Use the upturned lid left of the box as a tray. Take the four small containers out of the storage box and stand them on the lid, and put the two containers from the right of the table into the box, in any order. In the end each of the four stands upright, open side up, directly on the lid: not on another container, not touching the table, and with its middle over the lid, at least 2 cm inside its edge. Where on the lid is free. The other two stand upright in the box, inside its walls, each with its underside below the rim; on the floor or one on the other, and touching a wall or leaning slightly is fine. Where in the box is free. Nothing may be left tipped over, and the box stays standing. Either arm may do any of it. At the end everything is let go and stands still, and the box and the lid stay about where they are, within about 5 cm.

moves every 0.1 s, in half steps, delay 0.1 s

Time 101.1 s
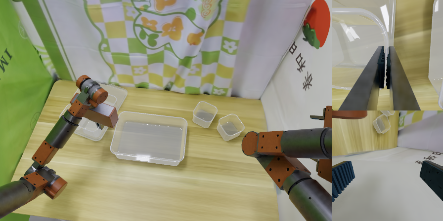C558 R593646321507583556510444582088e556646315 L434728373495600502592505462001e401690313

L500500500502500500529
L500500500500500500521
L500500500500500500508
hold
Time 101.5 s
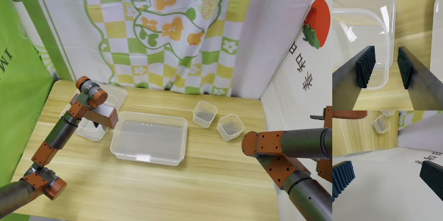C558 R593646321507583556510444582088e556646315 L434728373496600503592505462030e401691312

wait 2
L500488500
L500476500
L500472502
L500472500
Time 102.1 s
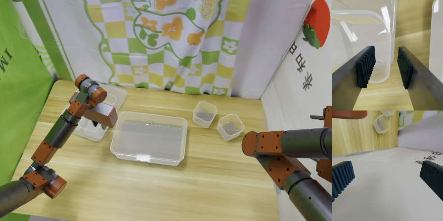C558 R593646321507583556510444582088e556646315 L433725373495600503592505462030e401690313

L500482500
L500482502
L500476500
L500472502
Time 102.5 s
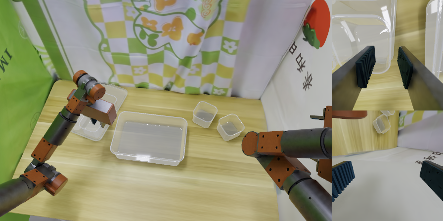C558 R593646321507583556510444582088e556646315 L433721373495600503592505462030e402688315

L502472502
L502482500
L500482500
L500476500
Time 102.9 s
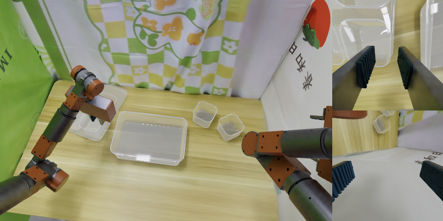C558 R593646321507583556510444582088e556646315 L433716373495600503592505462030e403686317

L500472502
L500472502
L500482502
L502482500
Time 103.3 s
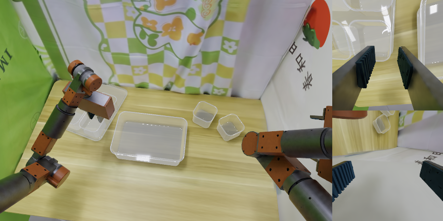C558 R593646321507583556510444582088e556646315 L433710373495600503592505462030e404684319

L500476500
L500472502
L500472500
L500482500
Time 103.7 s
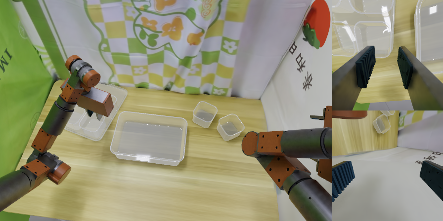C558 R593646321507583556510444582088e556646315 L433705373495600502592505462030e405682321

L502494502
hold
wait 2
L506502503e502500500
L526508513504500498500e510498501
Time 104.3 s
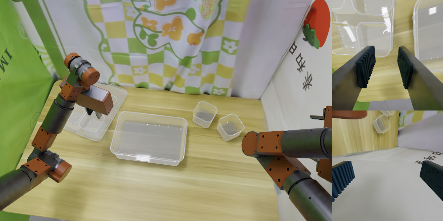C558 R593646321507583556510444582088e556646315 L434704373495600503592505462030e406681322

L552516526507500495500e518498502
L579522534509502493500e527494503
L600526542513502492500e537492503
L617530546515502490500e543490503
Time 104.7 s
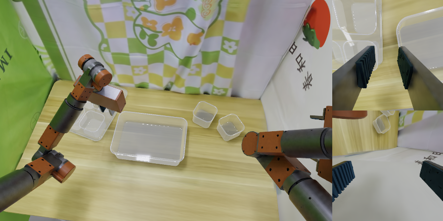C558 R593646321507583556510444582088e556646315 L447707380500600509592503462030e410680322

L631532544517504490500e547488502
L642532542521504487500e551488502
L650528539521506487500e554486499
L649524533520506485500e556482499
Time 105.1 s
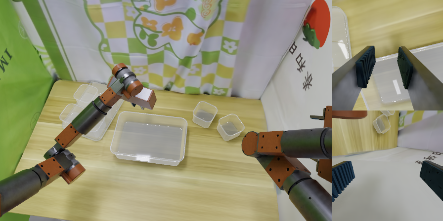C558 R593646321507583556510444582088e556646315 L477714390510597524592500460030e421677323

L646520526520508485500e552484497
L639516519520508485500e550482496
L633512513520508485500e548482496
L620508505519510488500e544482494
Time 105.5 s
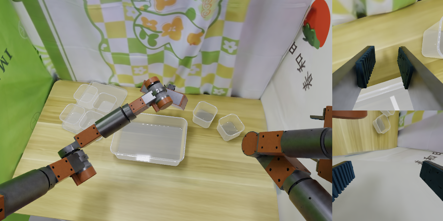C558 R593646321507583556510444582088e556646315 L508718396523590538589496455030e432674322

L601502501515510488500e538484495
L581500500511508491500e532486496
L558498499509506493500e522490497
L532498498505504495500e512496497
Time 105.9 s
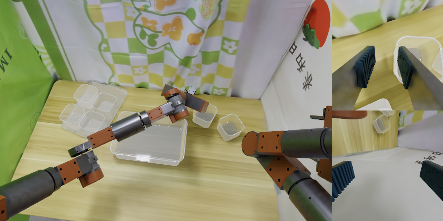C558 R593646321507583556510444582088e556646315 L529718396533583545586494449030e439671321

L510500499e506498499
hold
hold
hold
